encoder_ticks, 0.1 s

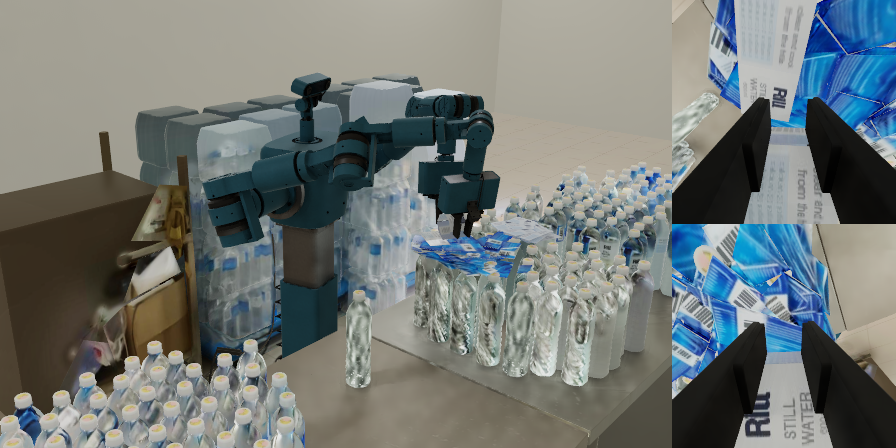R joints 18 95 135 16 -32 101 59, 548 -155 326, -14 12 -98, -66 -75 0, 23. L joints -41 116 48 -26 13 -91 -2, 475 -89 326, 9 -18 -98, 65 75 -8, 22. Torso joints 177. Base. Camera 1119 -1832 984, -46 82 -34, 87 49 0
2252,3129,3588,2233,1681,3201,2722,23,1577,3362,2593,1755,2198,1008,2029,22,177,0,0,2048

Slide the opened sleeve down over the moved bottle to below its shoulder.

2252,3129,3588,2234,1681,3201,2722,22,1577,3362,2593,1755,2198,1008,2029,22,177,-4,-9,2041
